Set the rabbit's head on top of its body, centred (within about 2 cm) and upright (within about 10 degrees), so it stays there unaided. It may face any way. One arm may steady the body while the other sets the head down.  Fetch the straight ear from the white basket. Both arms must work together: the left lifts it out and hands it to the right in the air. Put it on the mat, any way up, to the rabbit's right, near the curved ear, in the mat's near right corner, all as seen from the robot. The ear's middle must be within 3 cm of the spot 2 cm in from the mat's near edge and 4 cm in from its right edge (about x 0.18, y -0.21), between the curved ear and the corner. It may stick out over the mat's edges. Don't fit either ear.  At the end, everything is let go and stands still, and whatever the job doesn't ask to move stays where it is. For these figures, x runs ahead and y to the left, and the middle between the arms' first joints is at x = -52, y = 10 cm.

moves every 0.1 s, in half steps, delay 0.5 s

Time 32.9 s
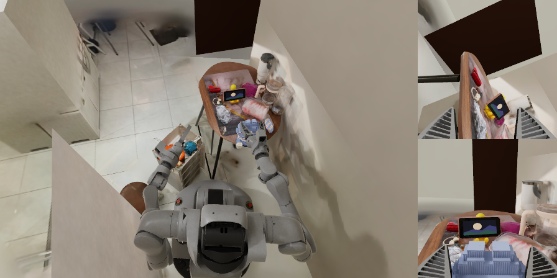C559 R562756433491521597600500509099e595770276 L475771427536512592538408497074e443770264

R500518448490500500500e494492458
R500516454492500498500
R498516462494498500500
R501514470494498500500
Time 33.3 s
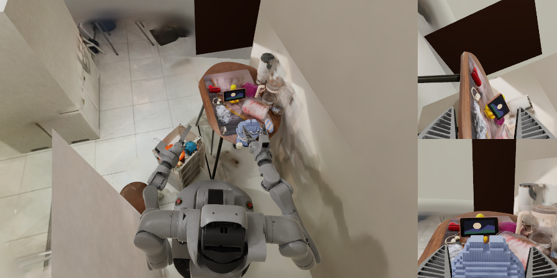C559 R564754422491521597600500509099e596768267 L475771427536512592538408497074e443770264

R499512480
R497510484
R499508484496500500500
R501506486
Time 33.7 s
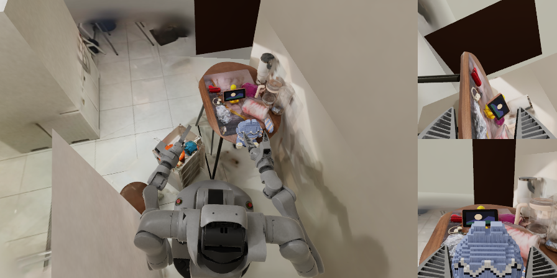C559 R565756413491525597600500509099e596766260 L475771427536512592538408497074e443770264

R499508486
R499508486
R501504488498500500500
R501504488e512492493
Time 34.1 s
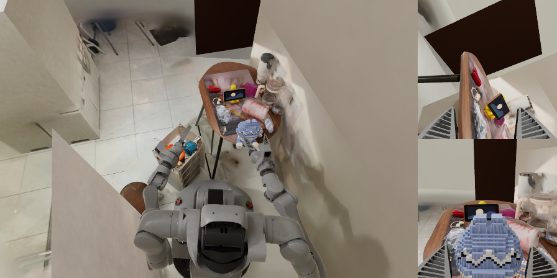C559 R565757410491527596600500510099e596765256 L475771427536512592538408497074e443770264

R500506490e512494495
R500504496
hold
hold
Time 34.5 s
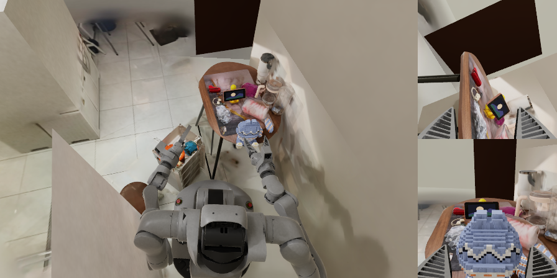C559 R565757407491528596600500509099e596764254 L475771427536512592538408497074e443770264

hold
hold
hold
hold
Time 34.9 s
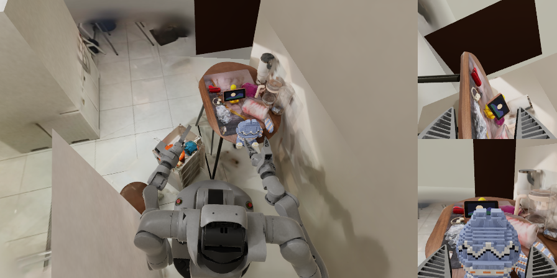C559 R565758406491529595600500509099e597763253 L475771427536512592538408497074e443770264

hold
hold
hold
hold
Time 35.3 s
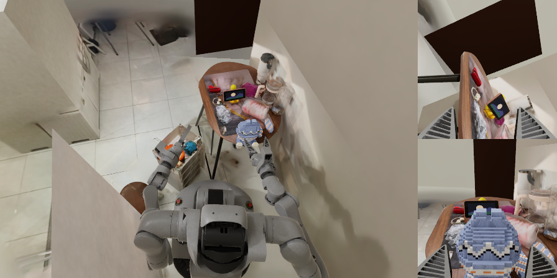C559 R565758406491529595600500509099e597763253 L475771427536512592538408497074e443770264

hold
hold
hold
hold
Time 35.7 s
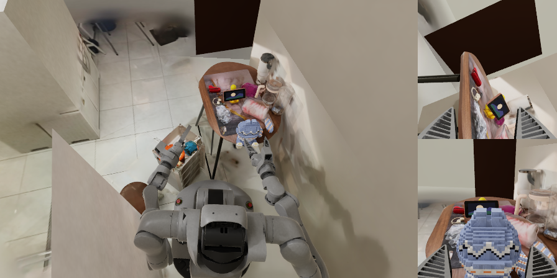C559 R565758406491529595600500509099e598763253 L475771427536512592538408497074e443770264

done
